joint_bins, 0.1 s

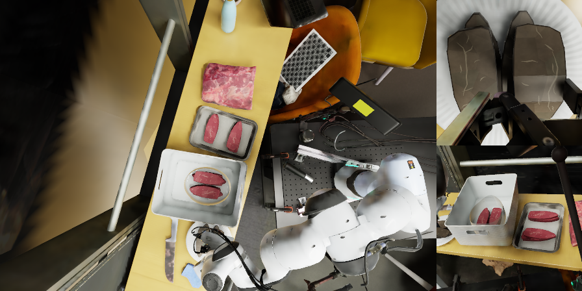R joints 8 50 20 -89 -19 136 -43, 624 295 49, -4 2 -100, -98 20 4, 56. Camera 603 -141 1175, 0 -3 -100, -100 2 0

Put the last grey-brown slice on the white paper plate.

128 128 128 128 128 128 128 99
